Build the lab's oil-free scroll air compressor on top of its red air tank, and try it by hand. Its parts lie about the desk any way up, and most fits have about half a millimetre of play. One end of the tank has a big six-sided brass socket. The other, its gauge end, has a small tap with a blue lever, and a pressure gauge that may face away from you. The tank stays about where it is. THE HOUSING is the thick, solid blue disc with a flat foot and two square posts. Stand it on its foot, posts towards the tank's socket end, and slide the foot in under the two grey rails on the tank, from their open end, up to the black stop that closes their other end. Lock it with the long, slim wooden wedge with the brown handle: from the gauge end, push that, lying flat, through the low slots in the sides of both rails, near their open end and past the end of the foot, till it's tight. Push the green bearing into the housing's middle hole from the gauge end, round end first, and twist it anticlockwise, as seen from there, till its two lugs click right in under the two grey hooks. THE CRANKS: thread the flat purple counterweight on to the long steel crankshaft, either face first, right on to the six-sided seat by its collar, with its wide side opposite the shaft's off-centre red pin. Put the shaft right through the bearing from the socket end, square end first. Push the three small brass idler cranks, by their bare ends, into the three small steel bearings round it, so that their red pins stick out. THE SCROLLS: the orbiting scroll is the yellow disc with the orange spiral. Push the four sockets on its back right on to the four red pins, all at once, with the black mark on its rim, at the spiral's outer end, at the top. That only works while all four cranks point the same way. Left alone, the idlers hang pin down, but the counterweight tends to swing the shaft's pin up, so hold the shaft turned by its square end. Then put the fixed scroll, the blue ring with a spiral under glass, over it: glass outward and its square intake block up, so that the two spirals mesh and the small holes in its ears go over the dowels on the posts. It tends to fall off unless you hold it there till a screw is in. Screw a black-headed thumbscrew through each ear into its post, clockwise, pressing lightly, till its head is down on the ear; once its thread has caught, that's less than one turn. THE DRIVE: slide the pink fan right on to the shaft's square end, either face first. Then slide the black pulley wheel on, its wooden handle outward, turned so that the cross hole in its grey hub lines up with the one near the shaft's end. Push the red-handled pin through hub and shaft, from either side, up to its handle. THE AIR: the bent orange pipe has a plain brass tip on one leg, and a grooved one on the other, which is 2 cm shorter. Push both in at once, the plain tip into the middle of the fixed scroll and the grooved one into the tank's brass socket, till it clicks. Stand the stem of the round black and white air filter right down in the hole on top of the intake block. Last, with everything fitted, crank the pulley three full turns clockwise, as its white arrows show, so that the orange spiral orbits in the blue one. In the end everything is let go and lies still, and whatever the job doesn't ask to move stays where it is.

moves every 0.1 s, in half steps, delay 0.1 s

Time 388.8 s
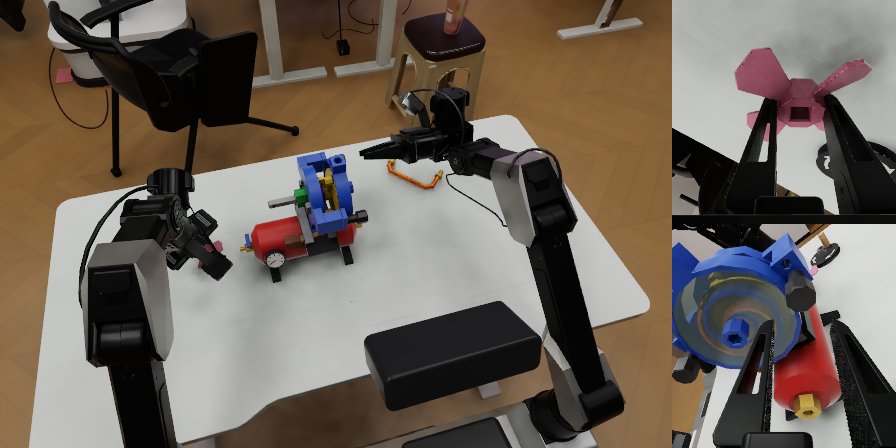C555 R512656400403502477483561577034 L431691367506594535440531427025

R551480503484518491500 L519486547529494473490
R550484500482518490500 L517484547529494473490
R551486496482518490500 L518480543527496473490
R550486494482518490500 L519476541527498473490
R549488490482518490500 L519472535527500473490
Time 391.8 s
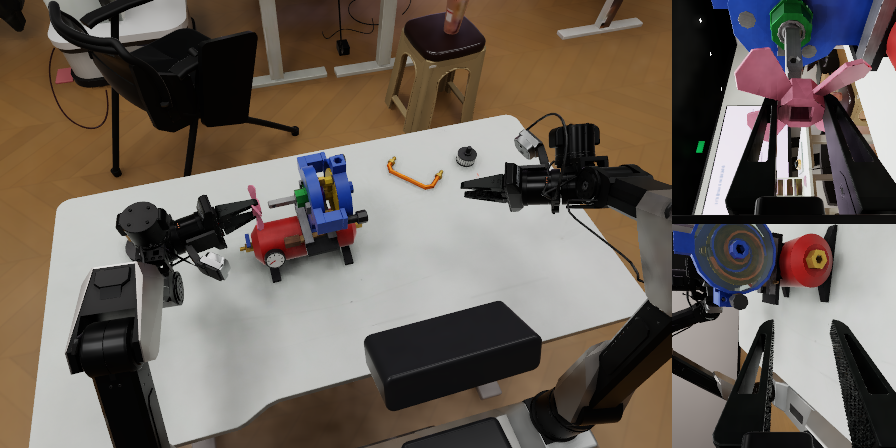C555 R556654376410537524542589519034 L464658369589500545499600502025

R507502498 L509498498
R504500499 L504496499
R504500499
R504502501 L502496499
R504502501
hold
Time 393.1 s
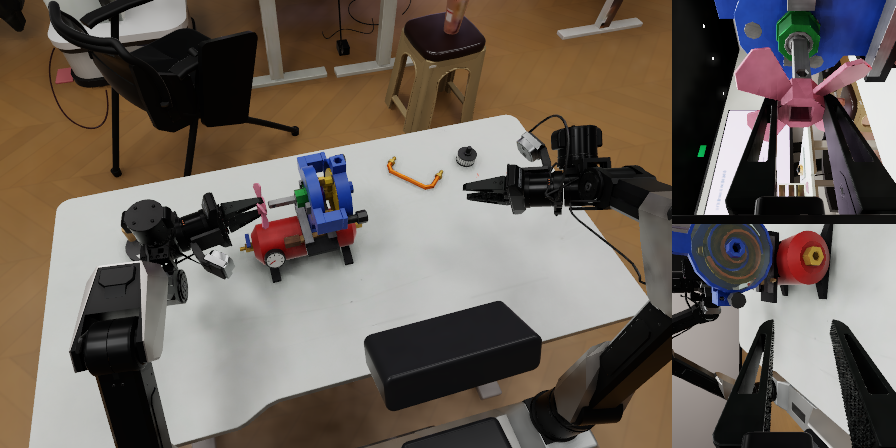C555 R557655376411538525543589517034 L466657369590499543500600502025

L499506502
L499504502
hold
hold
hold
hold
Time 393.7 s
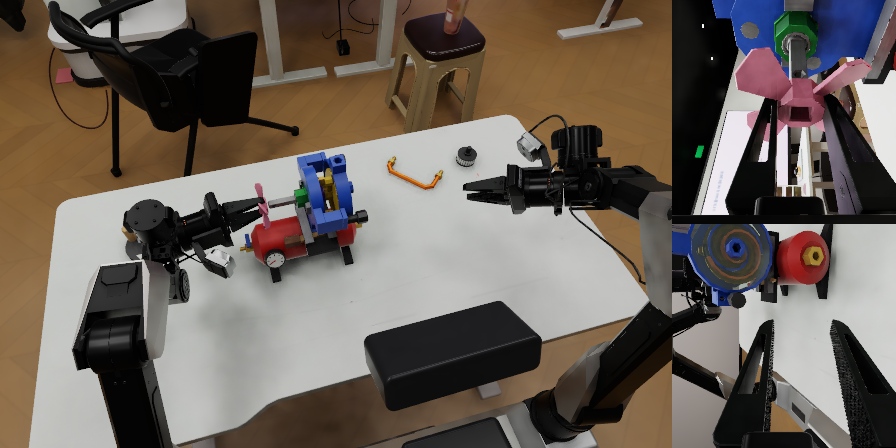C555 R557655376411538525543589517034 L466658369590499543501600501025

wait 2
L502500501
L504500501498502499490
L506502502
L508502502
L512502503
L515500505
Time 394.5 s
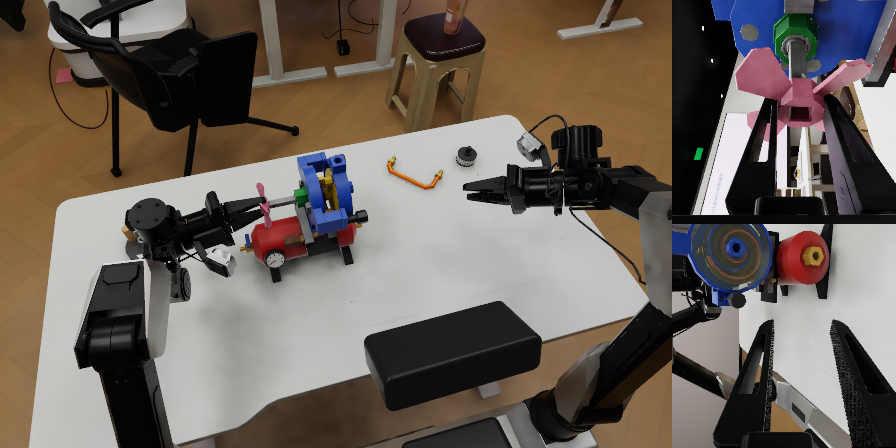C555 R557655376411538525543589517034 L467658370591499541501600501025

L513500504
L514500502
L513500504
L513500504
L515500505
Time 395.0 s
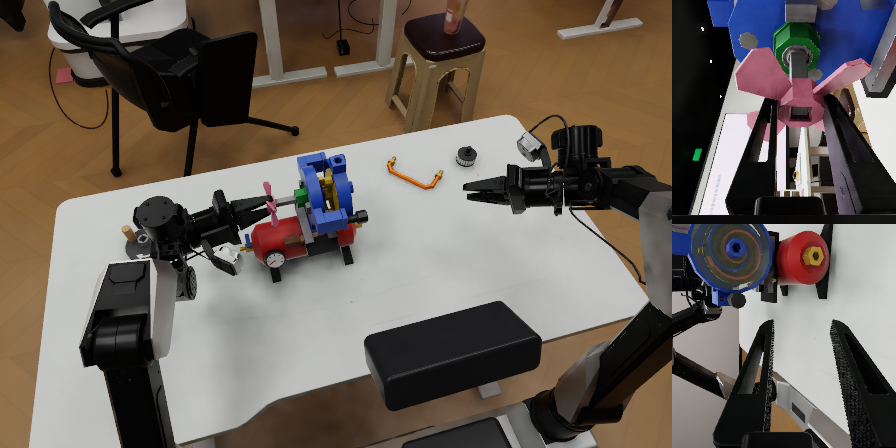C555 R557655376411538525543589517034 L470657370591499541501600500025

L515500505
L513500504
L513502504
L515500505
L515500505
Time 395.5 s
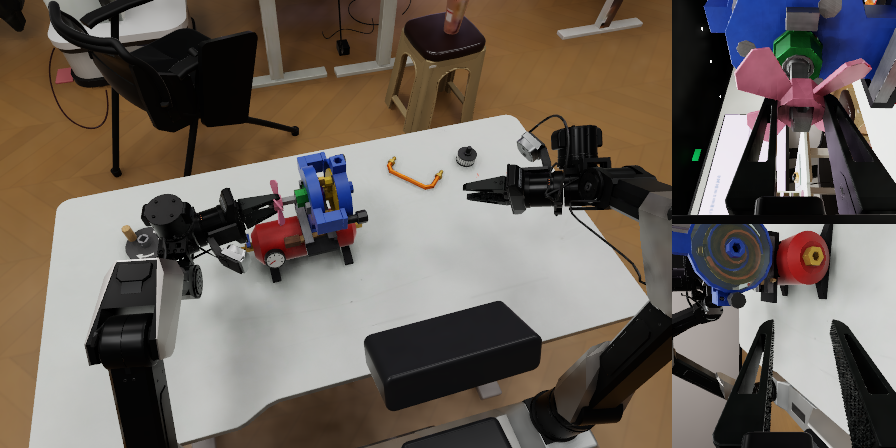C555 R557655376411538525543589517034 L473657371591499541501600500025

L513500504
L513500504
L513500504
L515500505
L515500505
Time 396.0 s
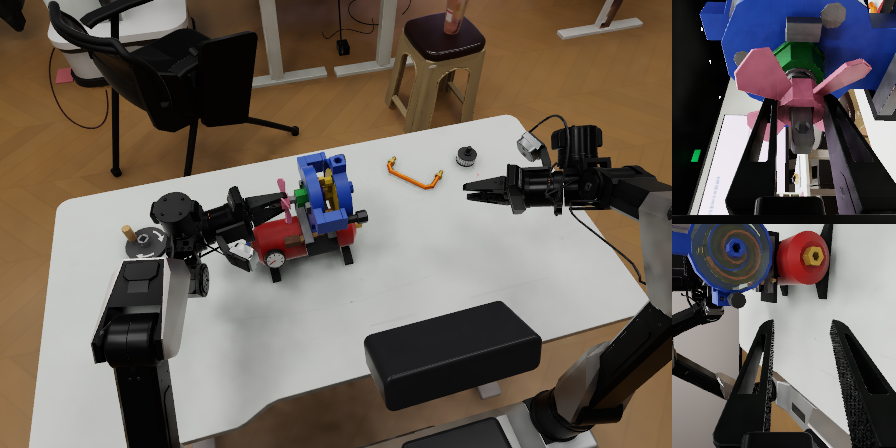C555 R557655376411538525543589517034 L477657372591499541501600500025

L514500502
L510500503
L508500502
L506500502
L506500502
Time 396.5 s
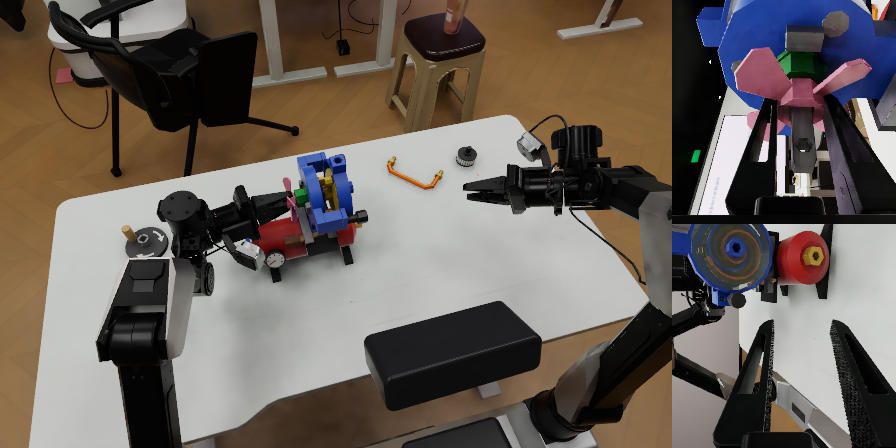C555 R557655376411538525543589517034 L479657373591499541501600500025

L508500502
L510500501
L508500500
L508502500
L508502500
L508502500
L508502500
L500500500
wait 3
L500500500500500500520
L500500500500500500520
L500500500500500500517
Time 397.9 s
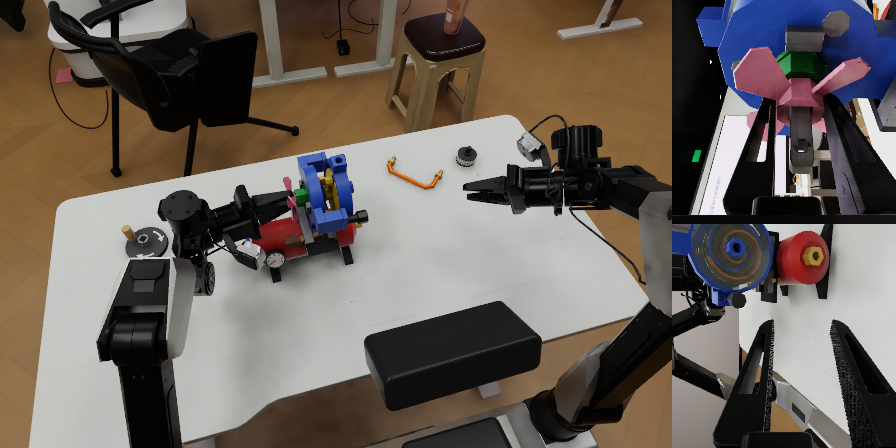C555 R557655376411538525543589517034 L479657373591499541501600500034

hold
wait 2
L485500494
L474500488
L450502479
L433498472
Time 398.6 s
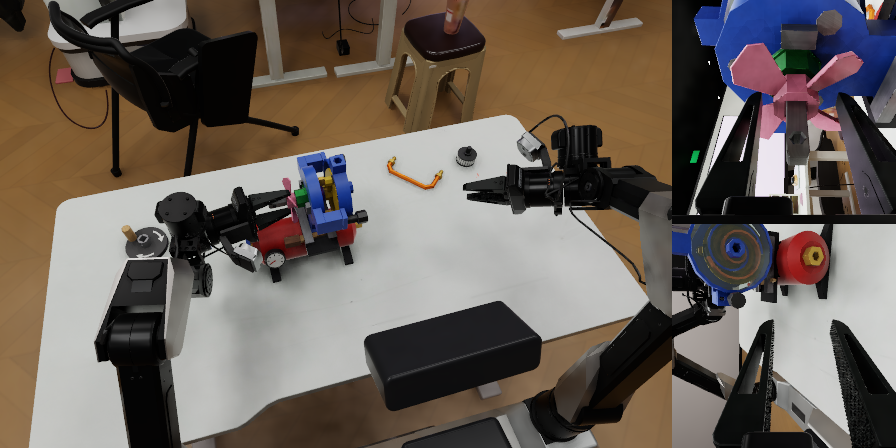C555 R557655376411538525543589517034 L476658371591499540501600500044

L433504486488486492500
L444510504477476487500
L459514511473476486500
L466514511474478484500
L464514510474476482500
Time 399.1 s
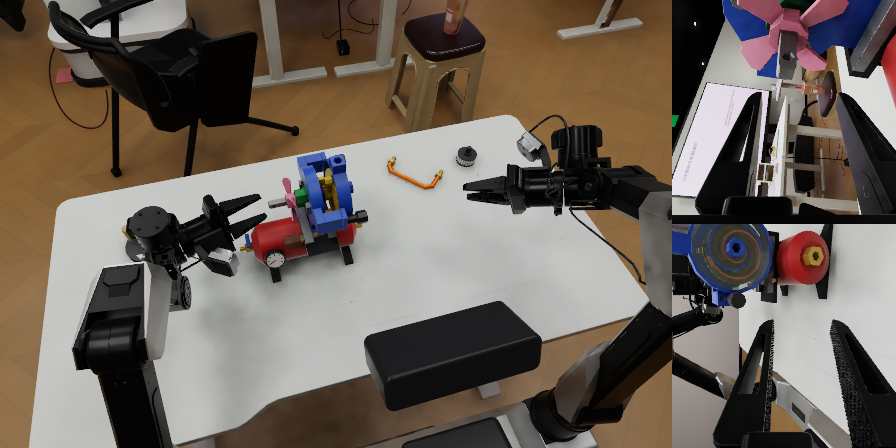C555 R557655376411538525543589517034 L463661372584499555512598484044

L464518510474474482500
L464516510476474482500
L464514508478476483500
L465516506478476481500
L463516506477474479500
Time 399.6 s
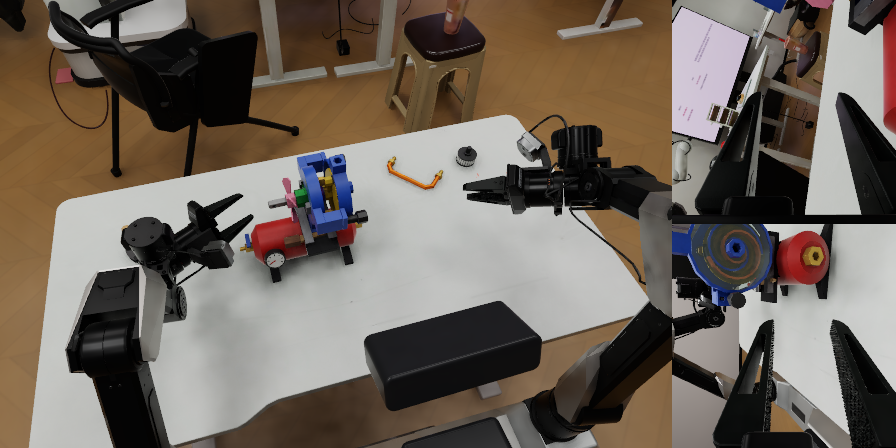C555 R557655376411538525543589517034 L455665374571500571531590469044

L463518504479474479500
L462516503481474480500
L462518501481474480500
L462518501482474478500
L461518499482474478500
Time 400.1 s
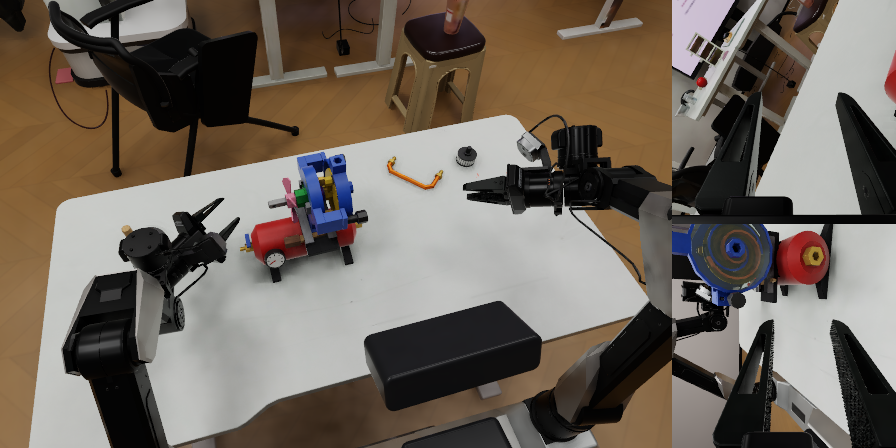C555 R557655376411538525543589517034 L445671376551504586556574464044

L459520496483474478500
L458520494484474476500
L458520494484472476500
L459520492486472477500
L460520488488472478500
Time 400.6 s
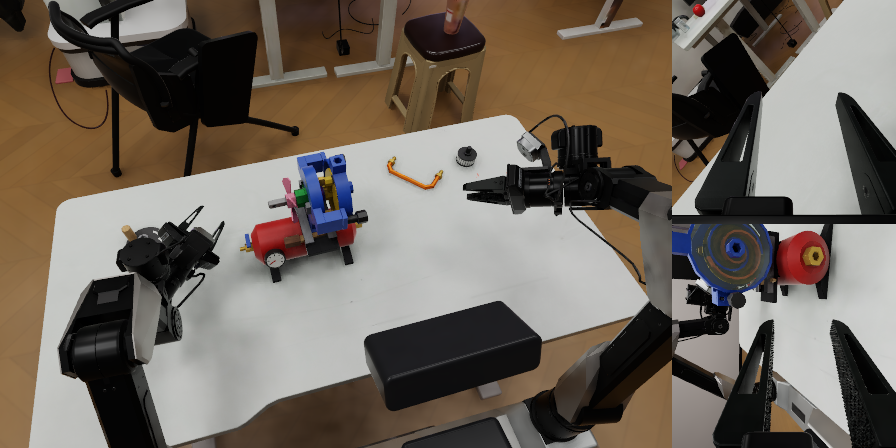C555 R557655376411538525543589517034 L436676376532508594576557469044

L458520486488472476500
L458520486488470476500
L456518485490470476500
L458518481492470477500
L456520479492470477500
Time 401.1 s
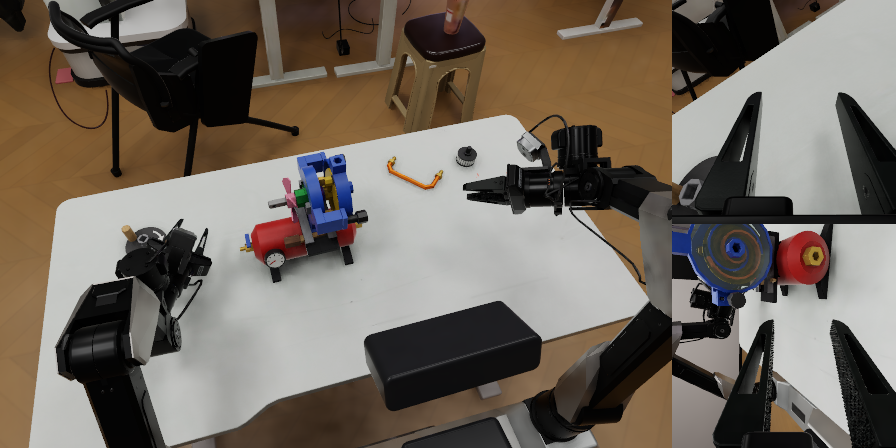C555 R557655376411538525543589517034 L425682372506514599593535489044

L457520477492470477500
L457518477494468477500
L457518475496468478500
L458518473498468479500
L457520470498468479500
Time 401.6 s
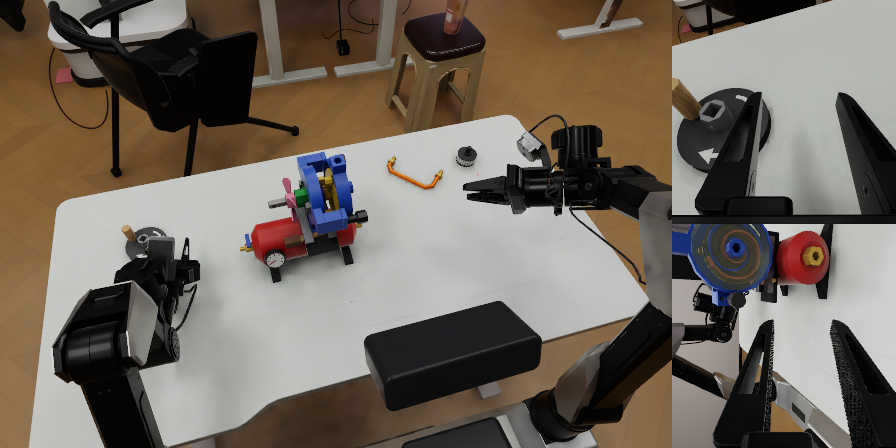C555 R557655376411538525543589517034 L415687367482520596598516515044

L457520470498468479500
L460520473499468481500
L474512482502480488500
L479512487501484490500
L476514491501484490500
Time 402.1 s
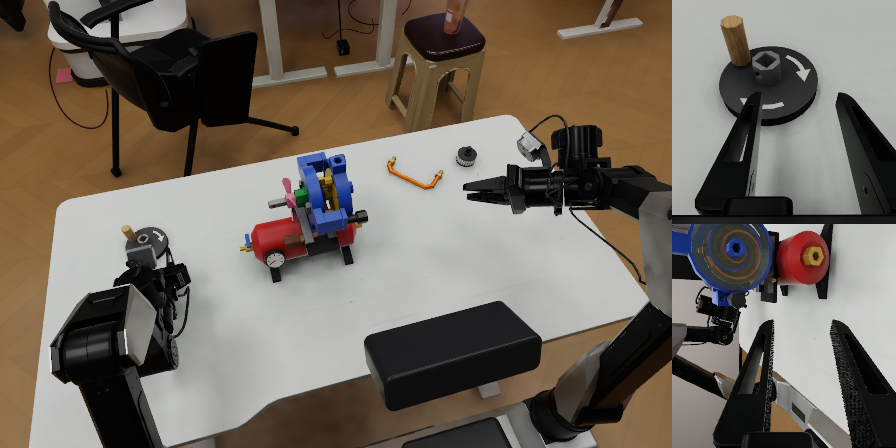C555 R557655376411538525543589517034 L407690362464524590593503536044

L477514493500486492500
L483510501499492496500
L489506509
L490504514
L490506514
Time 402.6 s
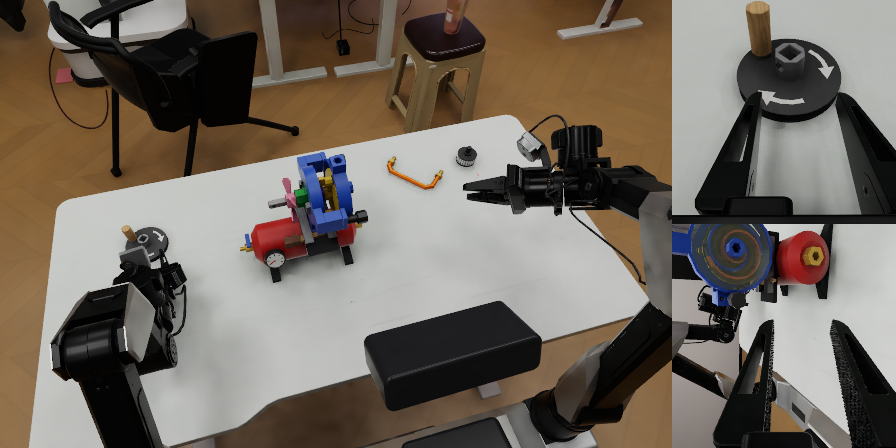C555 R557655376411538525543589517034 L403692362459525588591501542044

L490506512
L490504512
L494504507
L496502501
hold
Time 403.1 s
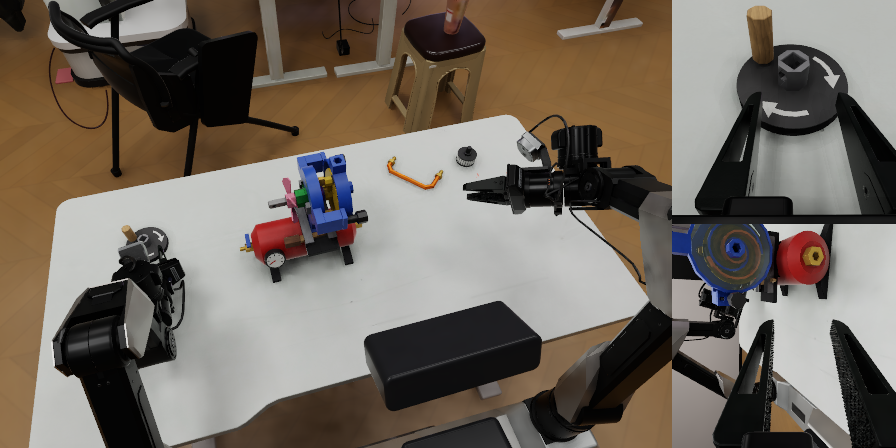C555 R557655376411538525543589517034 L402693365459525588591501542044

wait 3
L491506516501498498500
L486510527
L485510531
L484508525
L490504518
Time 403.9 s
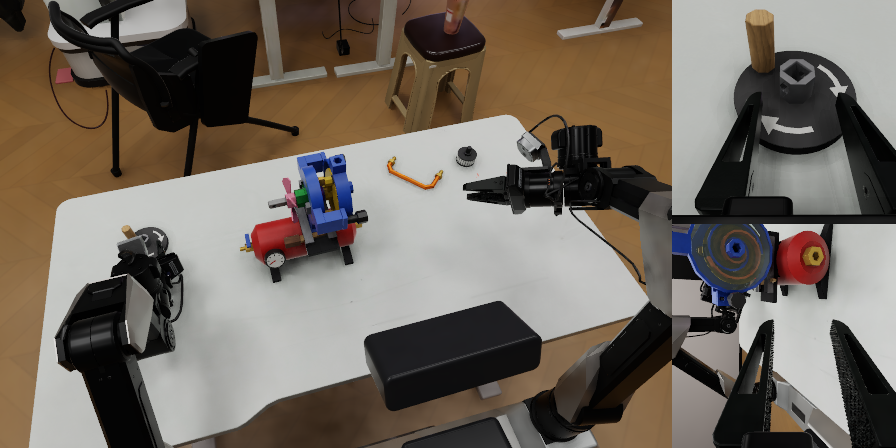C555 R557655376411538525543589517034 L399694369458525587590500543044

L492504514
L494504515
L492504514
L492506514
L492506514
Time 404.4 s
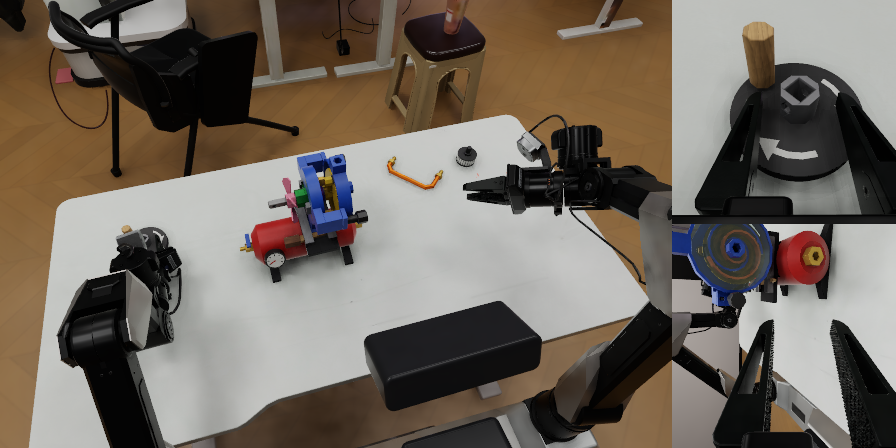C555 R557655376411538525543589517034 L397695372458525587590500543044

L495504511
L498502506
hold
hold
hold
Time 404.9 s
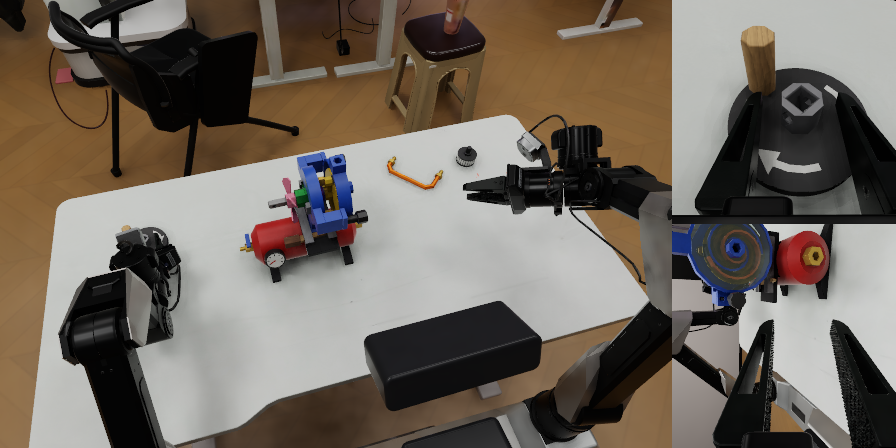C555 R557655376411538525543589517034 L397696374458525587590499543044

L500500500498498499460
L500500500500498500460
L500498500500500500469
L500498500500500500479
L500498500500500500479
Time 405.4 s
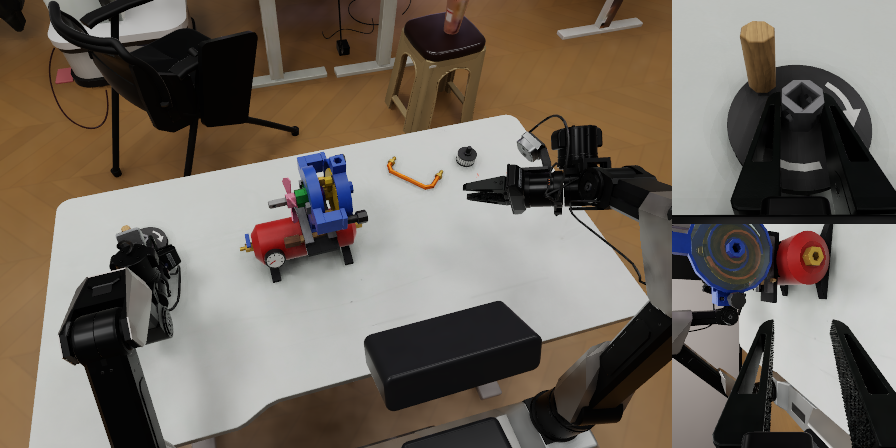C555 R557655376411538525543589517034 L396696374458526587590500544022

L500498500500500500479
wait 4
L500486500
L500472500
L507450504504500495490
L512436508507500490490
L525440514509500478490
L540452518510500467490
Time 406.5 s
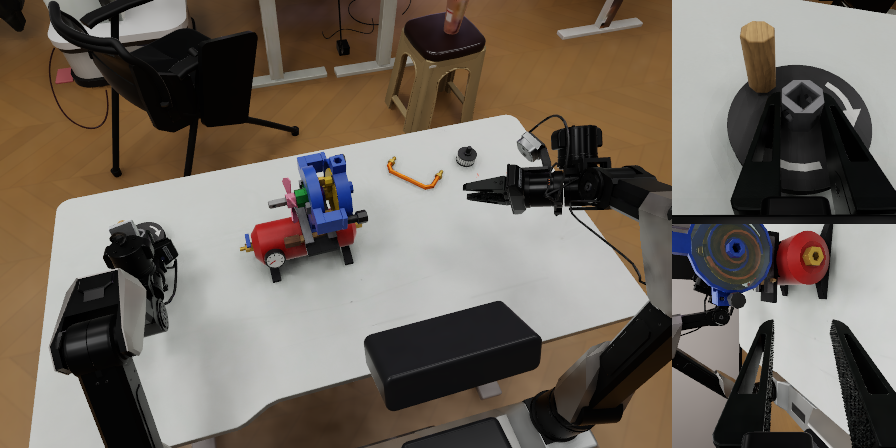C555 R557655376411538525543589517034 L398688374459529587589490545022

L548462521509500463490
L547466518507498462490
L548466514506498464490
L548464512506498464490
L551466511505498464490
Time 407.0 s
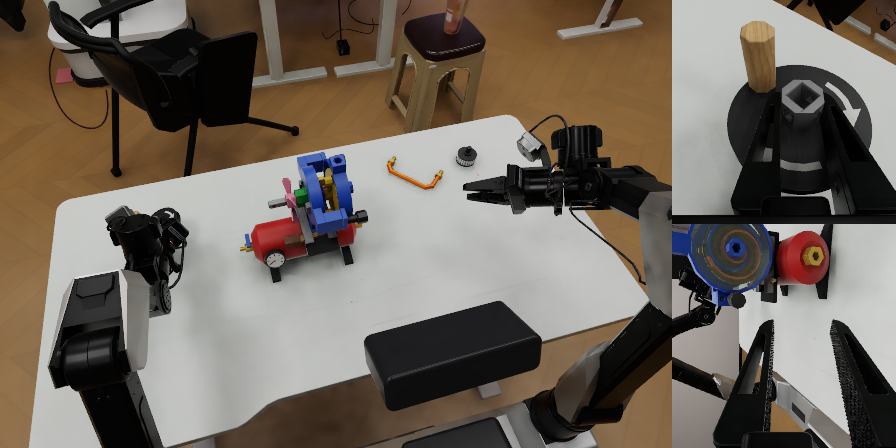C555 R557655376411538525543589517034 L409683377468538587578459547022

L550466508505498464490
L552466507503496463490
L551468505503496463490
L554466501503496463490
L552468499500494465490
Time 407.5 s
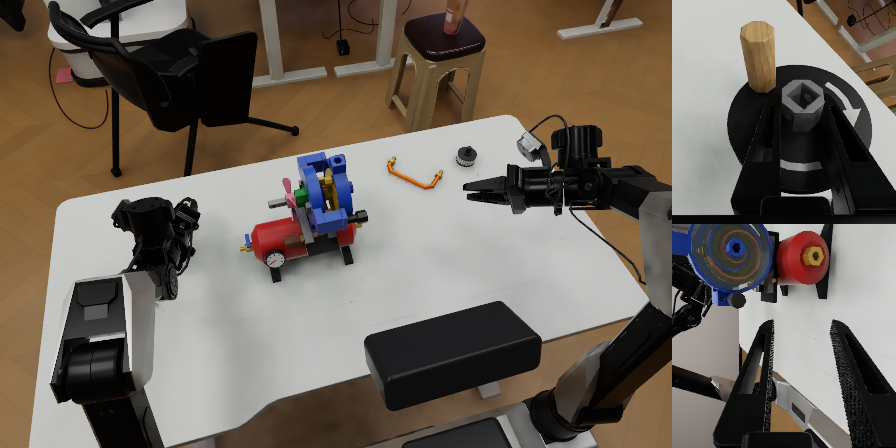C555 R557655376411538525543589517034 L420677378477546586560437550022

L553466497498494464490
L554464495498494464490
L554464493498492464490
L555464491498492464490
L556466487496492463490
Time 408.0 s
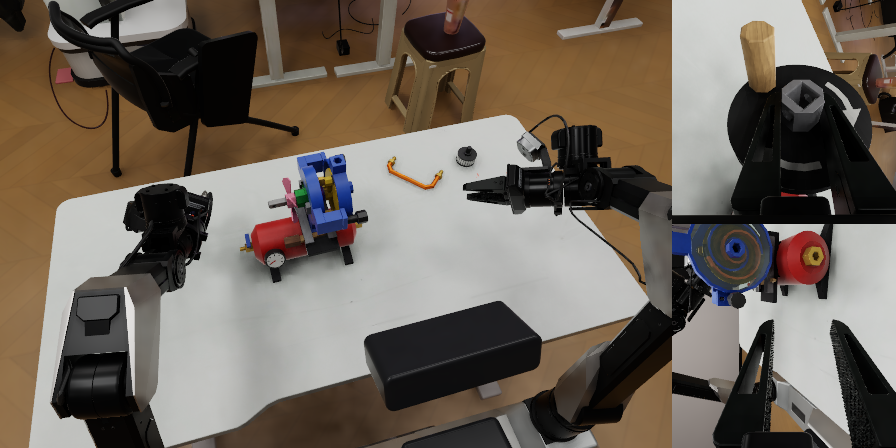C555 R557655376411538525543589517034 L432672376486555582531424557022

L555466485496490465490
L556464481495490467490
L558464480494490465490
L559464478492490464490
L556466479493490469490
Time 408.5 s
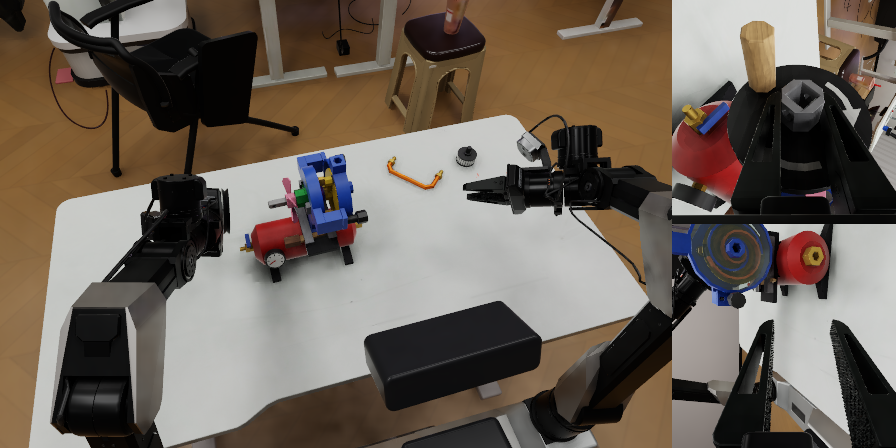C555 R557655376411538525543589517034 L446665371498565576496424564022

L539474487497494482490
L534480491498498487490
L532484491496496486490
L532484491498496487490
L527486493498498491490
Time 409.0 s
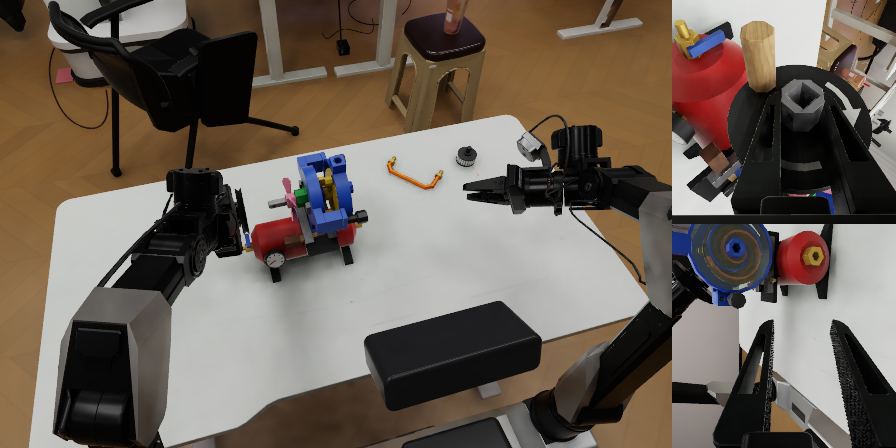C555 R557655376411538525543589517034 L454661368503568573482428567022

L521488500
L518492503
L517496505
L517500505
L519500506
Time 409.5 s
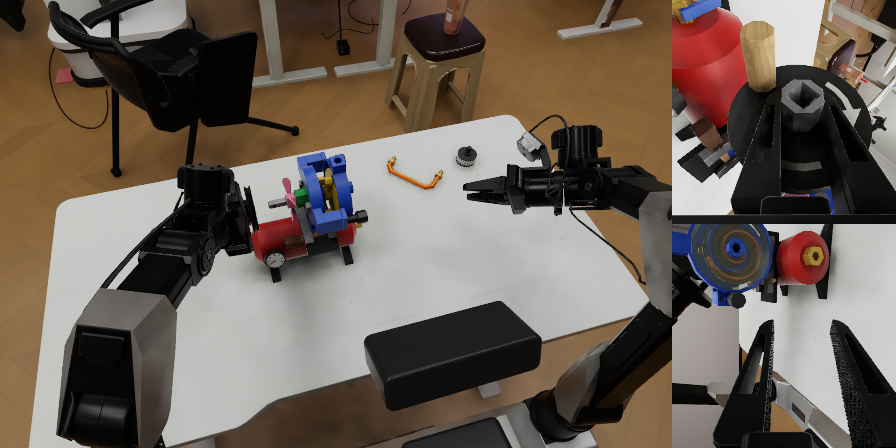C555 R557655376411538525543589517034 L459659368504568573480429567022

L517500505501500498490
L512498503
L505498504
hold
hold
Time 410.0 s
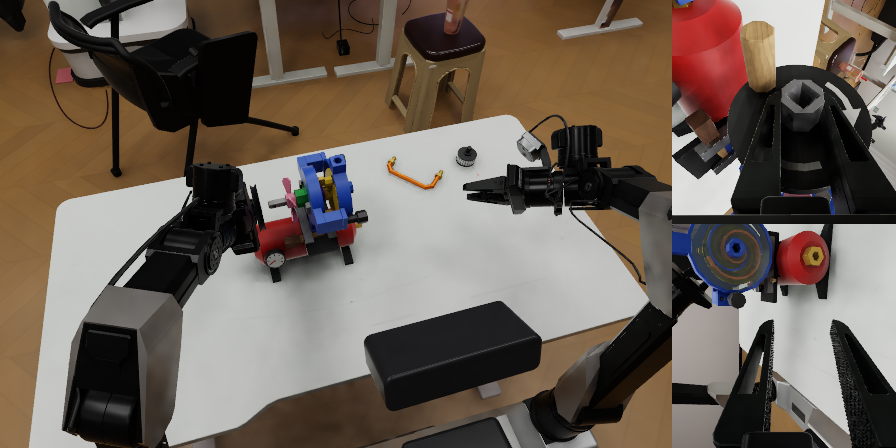C555 R557655376411538525543589517034 L461659368505568573479429567022

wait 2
L506500502
L510498503
L513500504
L513500504
L510500503
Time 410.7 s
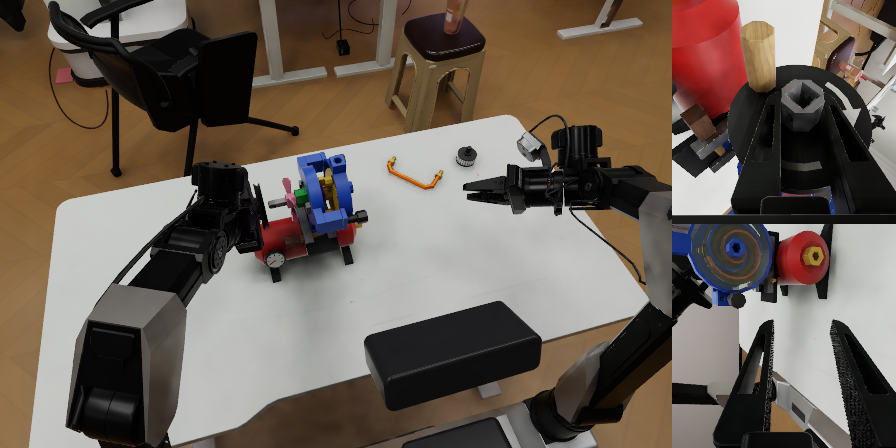C555 R557655376411538525543589517034 L462659369505568573479429567022

L504500501
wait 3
L502500501
L504500501
L506500502
L508498502
